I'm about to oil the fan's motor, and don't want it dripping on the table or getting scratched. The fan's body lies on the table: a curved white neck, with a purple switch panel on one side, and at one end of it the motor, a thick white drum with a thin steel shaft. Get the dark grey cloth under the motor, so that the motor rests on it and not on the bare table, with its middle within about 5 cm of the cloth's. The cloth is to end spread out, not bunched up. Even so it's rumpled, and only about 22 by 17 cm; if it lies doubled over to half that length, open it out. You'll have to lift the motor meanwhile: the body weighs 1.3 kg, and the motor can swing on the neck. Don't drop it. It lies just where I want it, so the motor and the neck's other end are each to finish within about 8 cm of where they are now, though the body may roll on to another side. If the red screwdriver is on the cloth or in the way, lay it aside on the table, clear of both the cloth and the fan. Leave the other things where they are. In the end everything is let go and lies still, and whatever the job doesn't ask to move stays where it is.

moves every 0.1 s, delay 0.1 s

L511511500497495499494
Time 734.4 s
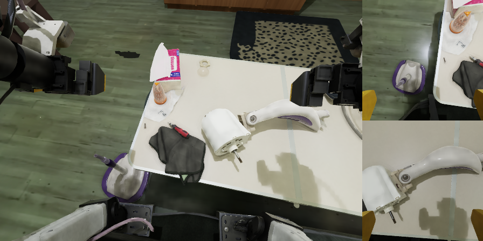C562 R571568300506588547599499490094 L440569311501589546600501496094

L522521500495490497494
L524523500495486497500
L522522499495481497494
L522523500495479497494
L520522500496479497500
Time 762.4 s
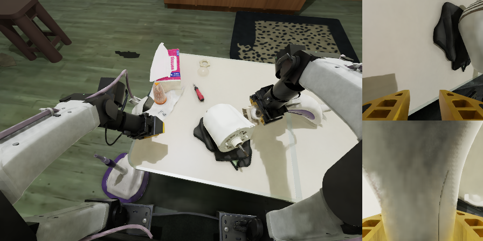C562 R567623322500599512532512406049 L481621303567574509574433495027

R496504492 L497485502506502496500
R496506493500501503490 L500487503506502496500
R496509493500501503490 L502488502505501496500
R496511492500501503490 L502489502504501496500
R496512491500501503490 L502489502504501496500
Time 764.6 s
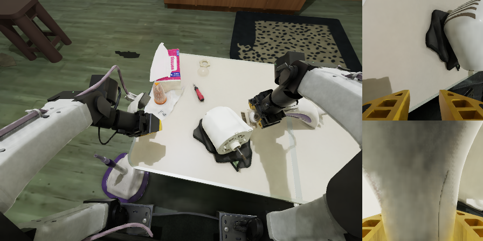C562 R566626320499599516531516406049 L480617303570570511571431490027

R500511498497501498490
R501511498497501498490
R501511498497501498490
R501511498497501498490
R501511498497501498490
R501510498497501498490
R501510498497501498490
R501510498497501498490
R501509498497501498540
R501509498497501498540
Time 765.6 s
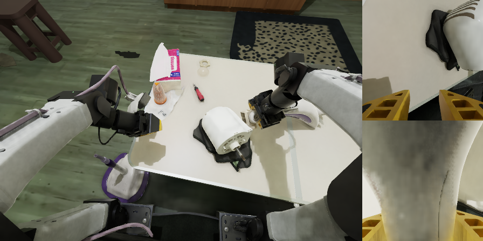C562 R566627321499599517530516406053 L480617303570570511571431490027

R502509497497500498536
R503507497497499498507
R503505497497498498500
R503502498
R503500499
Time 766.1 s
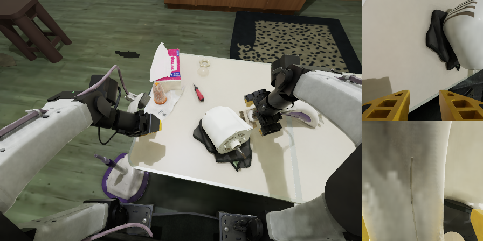C562 R565629320499599515529515405093 L480617303570570511571431490027

R503498499
R502481498
R501463495
R502445501504500499500
R504431510509500498500
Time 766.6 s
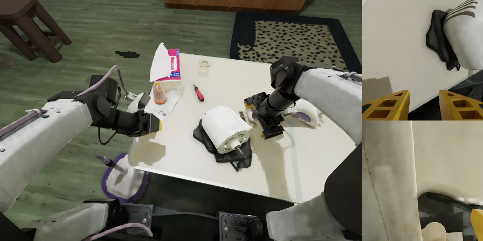C562 R565627316499600506530506405093 L480617303570570511571431490027

R504425511510500498500
R504424512510500498500
R503446511510500498500
R503466510510500498500
R502482505506500499500
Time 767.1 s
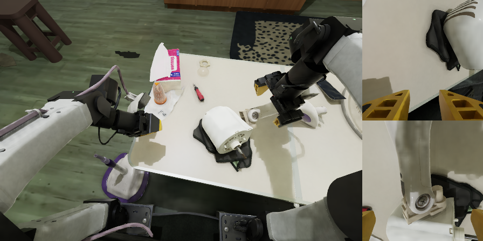C562 R565606317499600509530509405093 L480617303570571511571431490027

R502484504506500499500
R502484504506500499500
R502484504506500499500
R502485504506501499500
R501487503504500499500
R501493502
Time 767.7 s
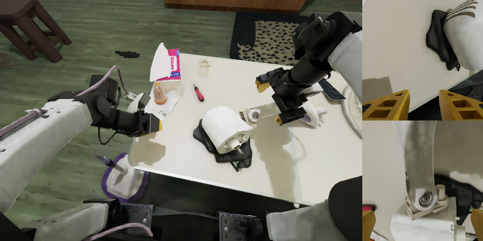C562 R565603318500599513530513406093 L480617303570571511571431490027

hold
R500502499
R500502499
R500502499
R500502499
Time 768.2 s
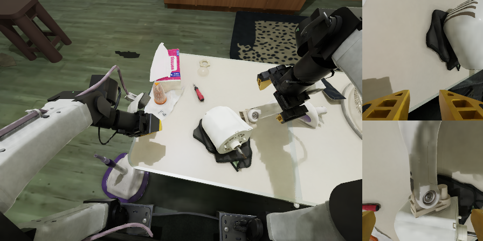C562 R566601319500599515530514406093 L480617303570571511571431490027

hold
hold
hold
hold
hold
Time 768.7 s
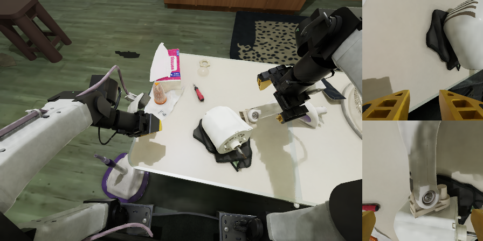C562 R566601319501599515530514406093 L480617303570571511571431490027

hold
hold
hold
hold
hold
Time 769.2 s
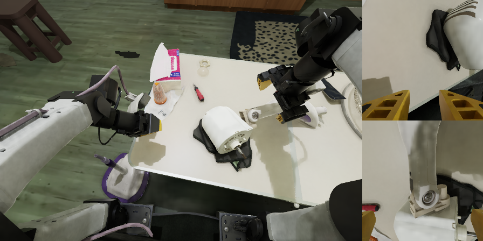C562 R566601319501599515530514406093 L480617303570571511571431490027

done
